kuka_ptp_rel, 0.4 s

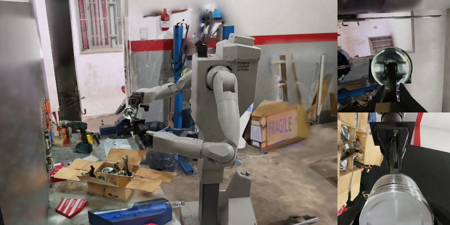R joints -40 -45 53 107 41 34 9, 546 34 343, 16 97 -15, -16 18 97, 77. L joints 6 46 -22 -108 132 36 15, 536 122 326, 41 -87 27, -16 22 96, 19. Torso joints -193. Base. Head 0 42. Camera 505 1837 989, -10 -93 -34, -99 11 0

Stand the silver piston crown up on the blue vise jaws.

R: PTP_REL {A1 0.09, A2 0.11, A3 -0.10, A4 -0.01, A5 0.05, A6 0.04, A7 -0.05}
R: GRIP(36.3)
L: PTP_REL {A1 0.05, A2 0.12, A3 -0.09, A4 -0.05, A5 0.20, A6 -0.24, A7 0.19}
L: GRIP(57.6)
